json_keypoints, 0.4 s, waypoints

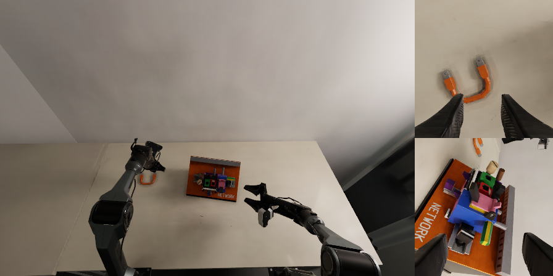R 294 -159 179, 52 79 -34, 38 14 91, 70. L 454 292 144, 30 9 -95, -32 -93 -19, 36. Camera -52 34 926, 67 -2 -74, -1 -100 2
{"right": {"points": [231.5, -253.3, 219.8, 276.9, -165.3, 138.4, 310.9, -152.7, 220.6]}, "left": {"points": [418.2, 281.5, 258.4, 445.3, 266.5, 139.1, 463.2, 318.4, 149.8]}}

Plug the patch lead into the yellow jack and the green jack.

{"right": {"points": [231.5, -253.3, 219.8, 276.9, -165.4, 138.5, 310.8, -152.7, 220.5]}, "left": {"points": [433.8, 379.5, 172.8, 466.5, 354.2, 56.8, 463.3, 409.6, 57.1]}}
